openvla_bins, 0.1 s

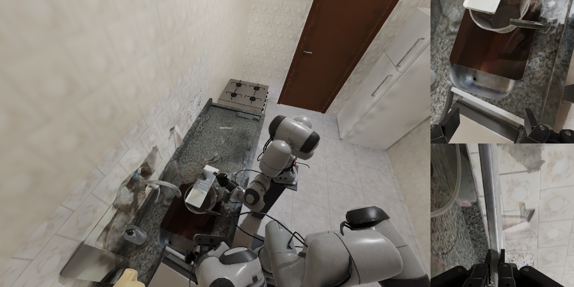R -1 205 1112, -77 -50 40, 8 -70 -71, 10. L -58 463 704, -20 33 92, 97 19 15, 80. Camera 1150, 1 -64 -77

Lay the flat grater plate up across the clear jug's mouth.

127 130 126 128 128 127 0 128 128 128 128 128 128 231
